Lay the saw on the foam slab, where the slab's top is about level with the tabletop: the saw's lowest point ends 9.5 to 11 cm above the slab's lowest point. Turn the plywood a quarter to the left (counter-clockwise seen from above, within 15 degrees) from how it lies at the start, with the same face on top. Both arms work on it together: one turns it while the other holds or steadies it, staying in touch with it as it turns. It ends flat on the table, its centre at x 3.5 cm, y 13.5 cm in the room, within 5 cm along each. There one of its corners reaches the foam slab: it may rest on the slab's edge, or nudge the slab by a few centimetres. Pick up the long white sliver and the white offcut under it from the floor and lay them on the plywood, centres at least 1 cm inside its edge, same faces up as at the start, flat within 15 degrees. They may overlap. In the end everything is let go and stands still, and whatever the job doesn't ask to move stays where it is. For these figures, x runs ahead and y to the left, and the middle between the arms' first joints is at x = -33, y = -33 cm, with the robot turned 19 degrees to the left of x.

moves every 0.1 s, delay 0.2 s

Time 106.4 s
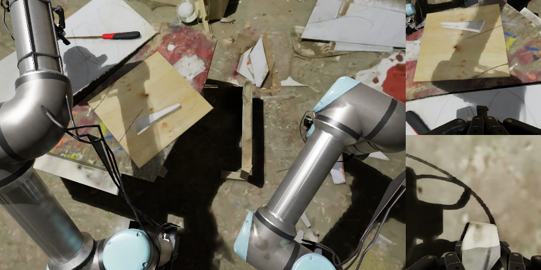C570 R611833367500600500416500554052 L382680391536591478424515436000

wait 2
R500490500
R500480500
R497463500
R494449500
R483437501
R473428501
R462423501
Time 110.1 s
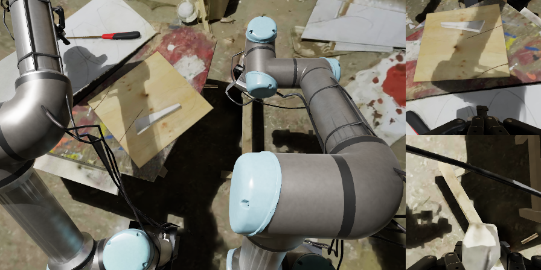C570 R527727369500600500416500554052 L382680391536591478424515436000

R430446503
R428444503
R445457502
R451462501
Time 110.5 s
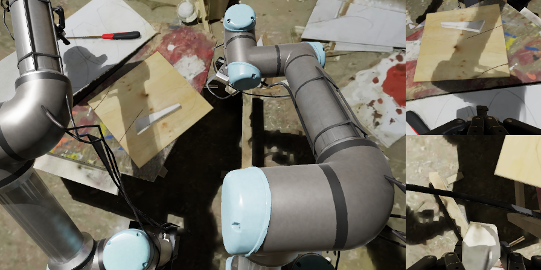C570 R514718370500600500416500554052 L382680391536591478424515436000

R457467501
R468476501
R478484501
R487490501
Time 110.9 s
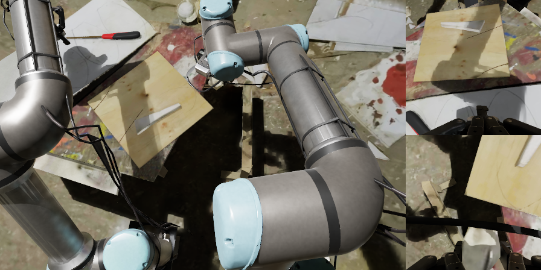C570 R499706370500600500416500554052 L382680391536591478424515436000

R494495500
R497498500
hold
hold
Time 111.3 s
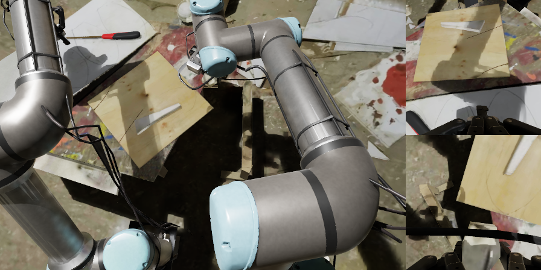C570 R495703370500600500416500554052 L382680391536591478424515436000

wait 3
R487503504
R450510511
R400520515
R354530513
R373527508
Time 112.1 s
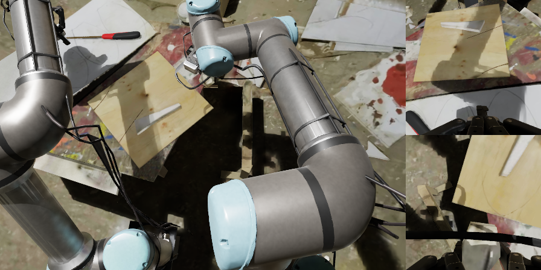C570 R491704371500600500416500554052 L382680391536591478424515436000

R364532499
R402524495
R416522492
R444515493
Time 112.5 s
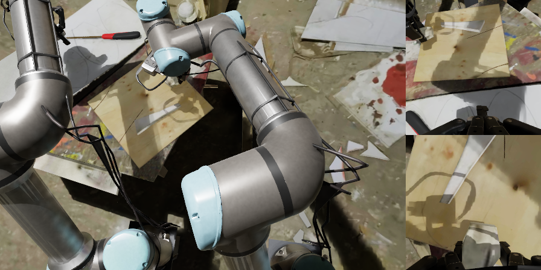C570 R463709374500600500416500554052 L382680391536591478424515436000

R465509495
R481505497
R490502498
R496500499
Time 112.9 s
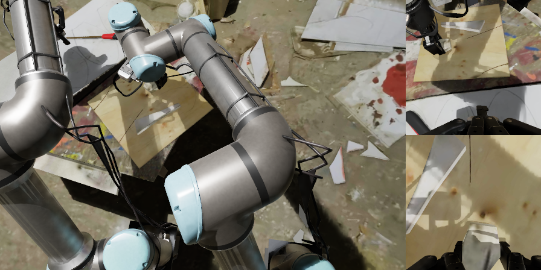C570 R445714373500600500416500554052 L382680391536591478424515436000

hold
R502499500
R504499501
R504499501
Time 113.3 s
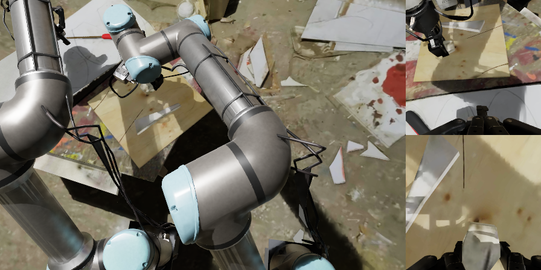C570 R441715372500600500416500554052 L382680391536591478424515436000

R504499501
R503499501
hold
hold
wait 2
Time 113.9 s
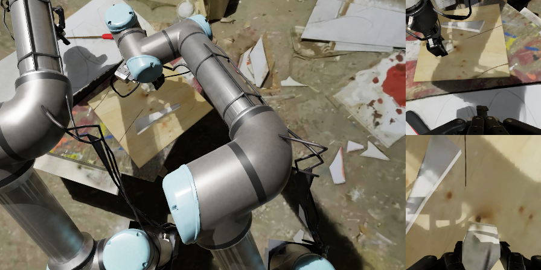C570 R442715372500600500416500554052 L382680391536591478424515436000

R499506499
R499512499
R499515499
R499514500500500500520
R499511500500500500520
R499508500500500500520
R499505499500500500520
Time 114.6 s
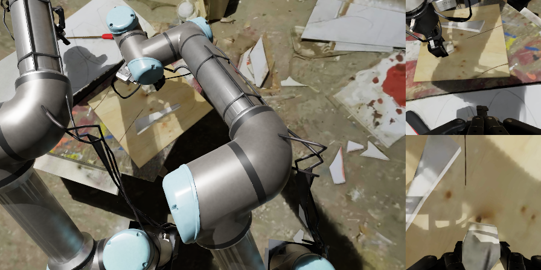C570 R442717372500600500416500554052 L382680391536591478424515436000

R499504499499500500515
R499503499
R499503499
hold
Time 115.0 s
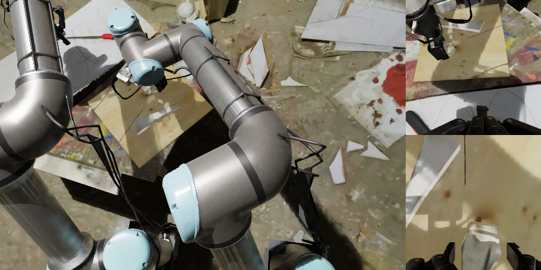C570 R442718372500600501416500554072 L382680391536591478424515436000

hold
hold
hold
hold
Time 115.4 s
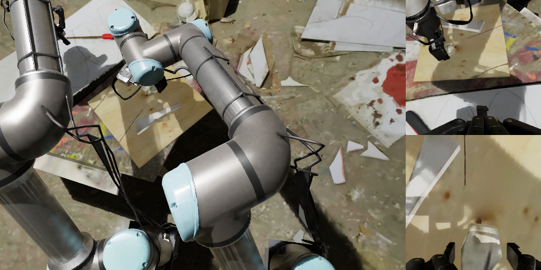C570 R442719372500600500416500554072 L382680391536591478424515436000

R500491501
R500482500
R503468501
R506456501
R517443502
R527436503
R534432503
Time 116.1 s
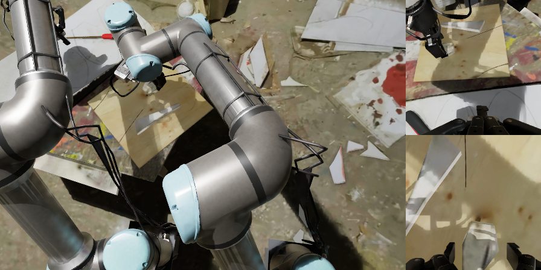C570 R442713372500600499416500554072 L382680391536591478424515436000

R539431503
R537438503
R534446502
R525461502
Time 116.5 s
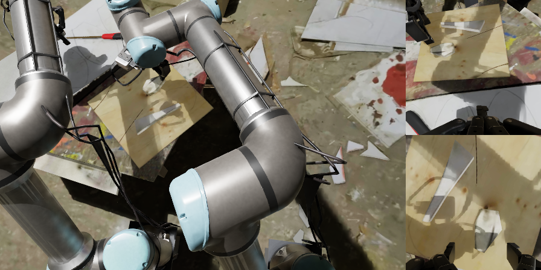C570 R448700373500600499416500554072 L382680391536591478424515436000

R516475501
R509485501
R505492500
R503495500
